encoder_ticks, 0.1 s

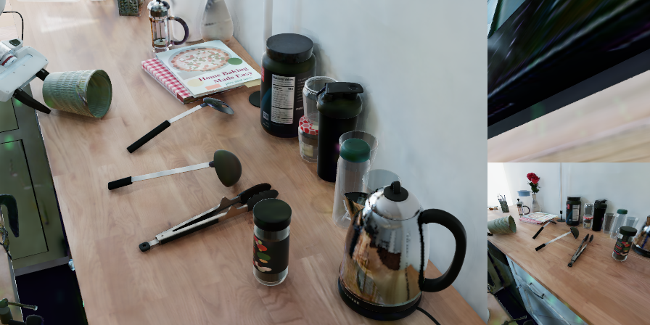R joints 46 31 32 -110 -61 87 14, 310 430 16, 62 -56 -55, 67 74 0, 86. Camera 154 -1156 893, 33 74 -58, 91 -41 0
2575,2397,2416,794,1359,3043,2212,86

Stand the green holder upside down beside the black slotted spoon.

2569,2392,2414,791,1358,3048,2202,86
